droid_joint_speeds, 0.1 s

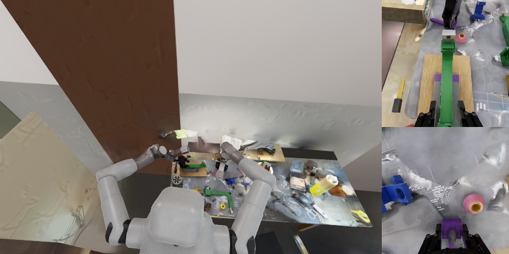R joints 93 30 -126 -62 -7 -43 52, 504 -241 22, -1 0 -100, 29 96 -1, 32. L joints -76 36 96 -79 -53 19 -39, 493 6 90, 10 -71 -69, -99 -14 0, 34. Camera -102 -39 1193, 65 4 -76, 8 -100 2

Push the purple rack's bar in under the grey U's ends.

[0.20, 0.09, 0.01, -0.17, 0.16, -0.01, 0.20, 0.74, 0.00, 0.00, 0.00, 0.00, 0.00, 0.00, 0.00, 0.51]
